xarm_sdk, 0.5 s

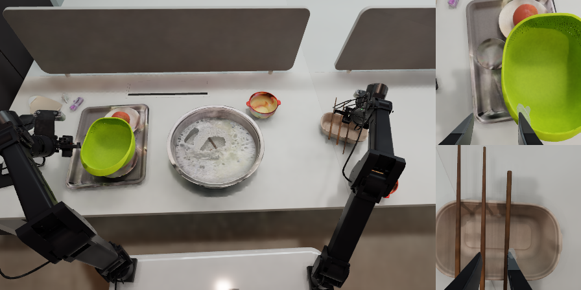R 552 -490 107, 48 -16 -86, -32 -95 0, 26. L 316 499 227, 57 0 -82, 1 -100 0, 43. Camera -97 24 915, 54 1 -84, 4 -100 2
right.set_servo_cartesian([552.2, -489.9, 106.8, 180.0, -30.4, -18.4])
right.set_gripper_position(251)
left.set_servo_cartesian([315.8, 498.9, 227.0, -179.9, -34.6, 0.3])
left.set_gripper_position(419)

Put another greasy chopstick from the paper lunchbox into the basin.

right.set_servo_cartesian([557.1, -505.1, 90.6, 179.9, -30.0, -19.4])
right.set_gripper_position(250)
left.set_servo_cartesian([316.0, 499.0, 226.7, -179.9, -34.6, 0.3])
left.set_gripper_position(424)
